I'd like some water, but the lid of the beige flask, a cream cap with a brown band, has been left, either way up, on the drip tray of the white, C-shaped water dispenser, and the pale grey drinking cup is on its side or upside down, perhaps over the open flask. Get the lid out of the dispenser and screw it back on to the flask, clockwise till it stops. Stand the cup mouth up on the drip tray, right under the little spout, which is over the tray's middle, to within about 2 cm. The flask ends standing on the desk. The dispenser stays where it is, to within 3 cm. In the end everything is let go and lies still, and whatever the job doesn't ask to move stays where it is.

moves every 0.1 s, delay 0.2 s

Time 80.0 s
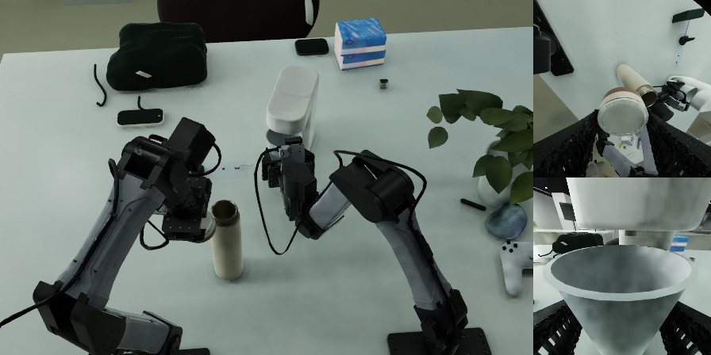C549 R509761500485504599599499515079 L470719409517595527509472595064

R508509502498502499500
R508510502498502499500
R508509502498502499500
R508510502498502499500
R508510502498502499500
R508510502498502499500
R508510502498502499500
R508510502498502499500
R507509502498502499500
R507509502
R507509502
R507509502
R506509501
R506509501
R504509500
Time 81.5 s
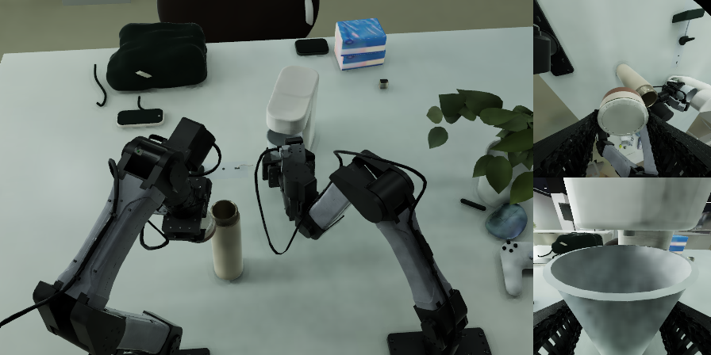C549 R510761500485504599599500515079 L470719409517595527509472595064

R502509499
R502509499
R502509499
R502509499
R502509499
R502509499
R502508499
R501508499
R501508499
R501508499
R500507499501500497500
R498507498504500497500
R498502499506500497500
R498497499507500498500
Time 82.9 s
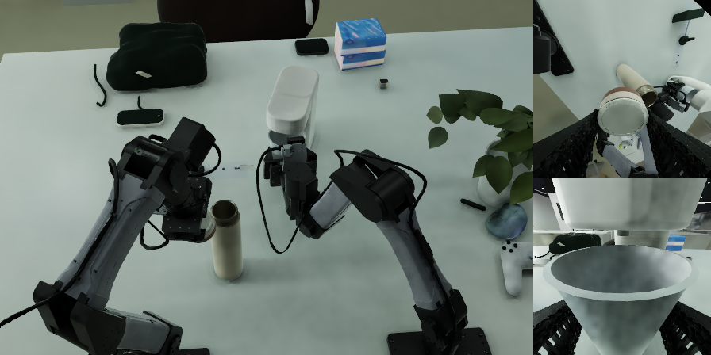C549 R511761501487503599599500513079 L470719409517595527509472595064

R497498499505500497500
R497498499503500497500
R497498499502500497500
R497498499502500498500
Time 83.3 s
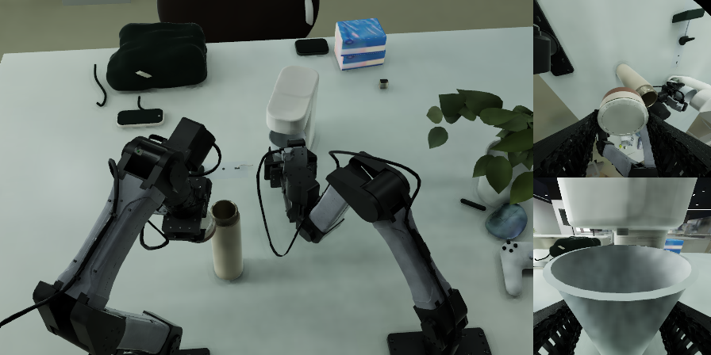C549 R511761501487498599599500513079 L470719409517595527509472595064

R498493500
R499489500502500500500
R499489500
R499489500
R499489500
R499489500
R499489500
R499490500
R499490500
R499490500
R499490500
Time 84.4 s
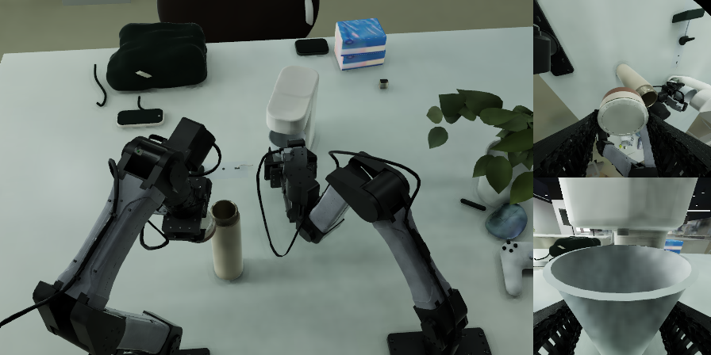C549 R511761501487498599599499513079 L470719409517595527509472595064

R499490500
R499490500
R499490500
R499491500
R499491500
R498491500
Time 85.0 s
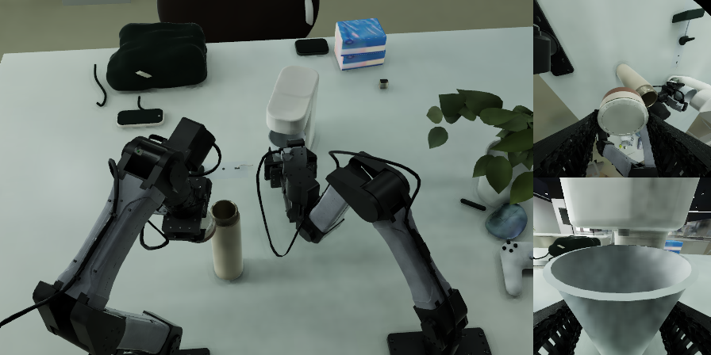C549 R511761501487498599599498513079 L470719409517595527509472595064

R498491500502499503500
R498491500502499503500
R498488500502499503500
R498484500502499503500
R498484500502499503500
R498486500502499503500
R497500505500498501500
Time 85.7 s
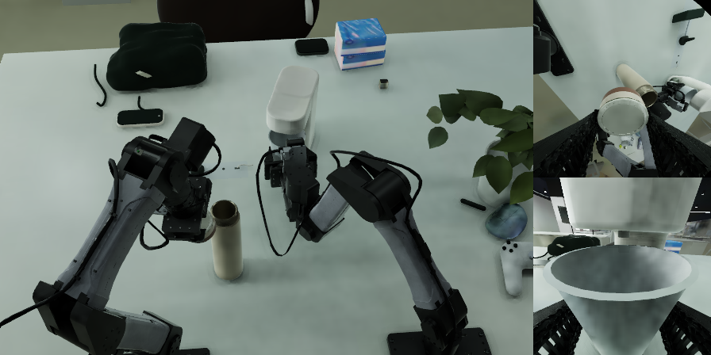C549 R511760501487499599599497513079 L470719409517595527509472595064

R495511509498497500500
R495512509498496500500
R492509512499496501500
R488508513500496502500
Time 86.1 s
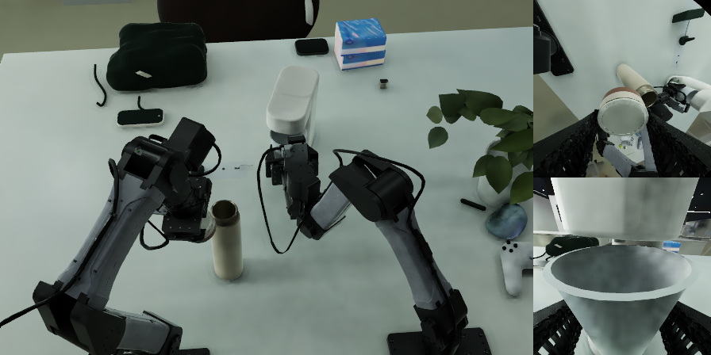C549 R512760502488500599599496512079 L470719409517595527509472595064

R486508514500495502500
R487512512499495502500
R489516508498495501500
R489516505499496501500
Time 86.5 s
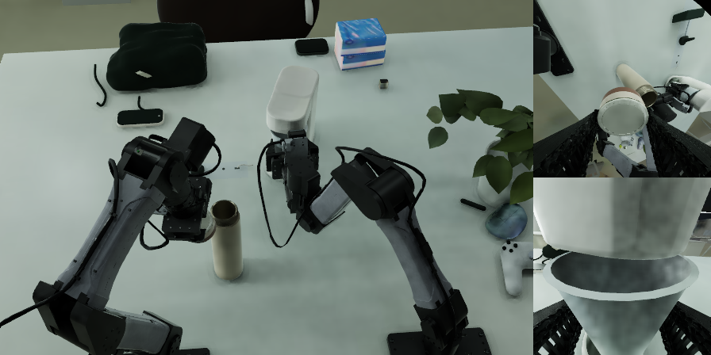C549 R512758505489499599599497511079 L470719409517595527509472595064

R489505502501497502500
R490494500504498504500
R491494500504498504500
R490495500503498504500
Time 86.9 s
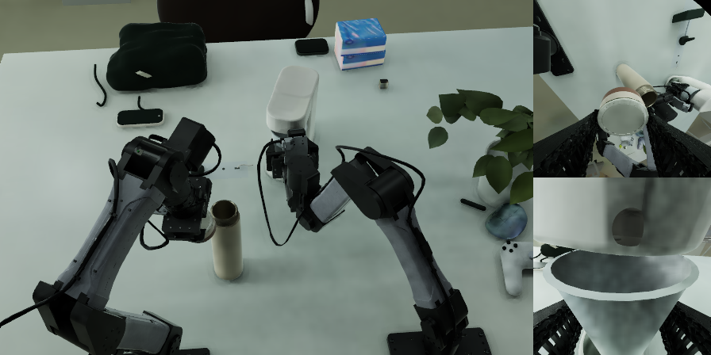C549 R512759506489500599599496511079 L470719409517595527509472595064

R490494500503498504500
R490495500503498504500
R491495500503498504500
R491495500503498504500
R491495500503498504500
R491495500503498504500
R491495500503498504500
R492495501503498504500
R493496501503498504500
R495500499502498503500
R495500499502498503500
R495500499502498503500
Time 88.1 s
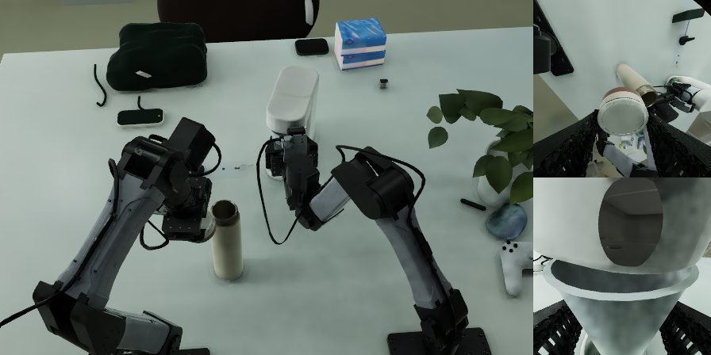C549 R512758507489499599599497511079 L470719409517595527509472595064

R495500499502498503500
R495500499502498503500
R495500499502498502500
R496500499
R496500499
R496500499
